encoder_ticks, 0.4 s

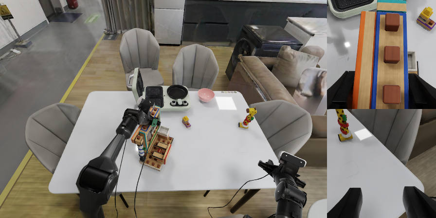R joints -38 41 -33 2 31 -3, 202 -431 227, 66 -49 -57, -58 -81 2, 43. L joints -21 104 -96 -6 48 7, 464 122 224, 56 -24 -79, -39 -92 1, 47. Camera -74 79 875, 69 -4 -73, -3 -100 2
1611,2515,1676,2074,2396,2019,43,1813,3230,956,1979,2594,2130,47

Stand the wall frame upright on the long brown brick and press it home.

1611,2515,1676,2074,2396,2019,43,1812,3236,964,1979,2582,2130,33
